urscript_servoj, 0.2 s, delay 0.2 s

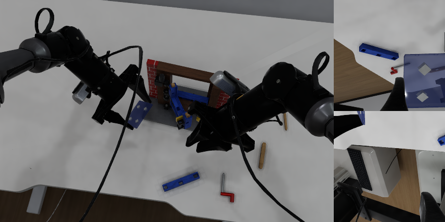R joints 26 98 -62 43 61 13, 231 -46 221, -22 56 -80, -23 -83 -51, 19. L joints -14 116 -69 -42 58 -51, 311 93 142, -19 -58 -79, 91 -41 8, 66. Camera 5 -17 886, 39 5 -92, 13 -99 0
servoj([0.4537, 1.7108, -1.0826, 0.7533, 1.0727, 0.2241]) # right
rq_move(207) # right
servoj([-0.2423, 2.0265, -1.2104, -0.7370, 1.0166, -0.8969]) # left
rq_move(87) # left

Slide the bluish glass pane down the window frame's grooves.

servoj([0.4839, 1.7249, -1.0832, 0.8235, 1.0763, 0.1781]) # right
rq_move(209) # right
servoj([-0.3795, 1.8949, -0.9538, -1.1178, 0.9949, -1.2603]) # left
rq_move(117) # left
